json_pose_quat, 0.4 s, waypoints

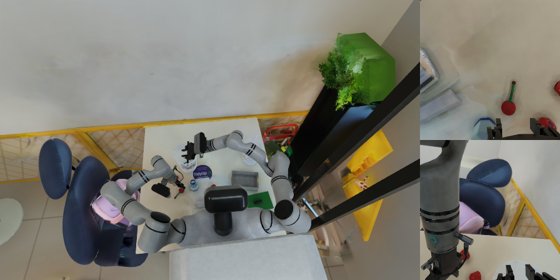R 411 149 250, 19 77 -61, 98 -7 21, 26. L 292 206 92, 4 -11 -99, 55 83 -7, 51. Camera -148 41 1277, 52 -3 -85, -9 -100 -2
{"right": {"position": [0.411, 0.149, 0.250], "rotation": [0.222, -0.626, -0.645, -0.379], "gripper": 0.026}, "left": {"position": [0.292, 0.206, 0.092], "rotation": [0.037, 0.285, 0.957, -0.046], "gripper": 0.051}}

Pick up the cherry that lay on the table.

{"right": {"position": [0.411, 0.149, 0.249], "rotation": [0.224, -0.626, -0.643, -0.379]}, "left": {"position": [0.292, 0.201, 0.039], "rotation": [0.001, 0.401, 0.916, 0.002], "gripper": 0.052}}
